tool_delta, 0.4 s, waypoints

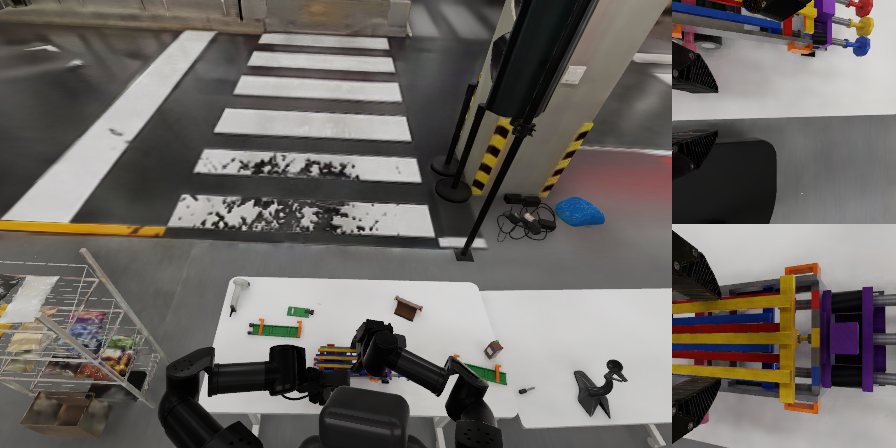R 112 1284 527, -25 97 1, -3 0 -100, 69. L 54 1274 376, 51 86 -1, -2 0 -100, 34. Camera 1398, 2 72 69, 100 -3 0

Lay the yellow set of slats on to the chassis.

R500500504500500501459 L500500500500500501499
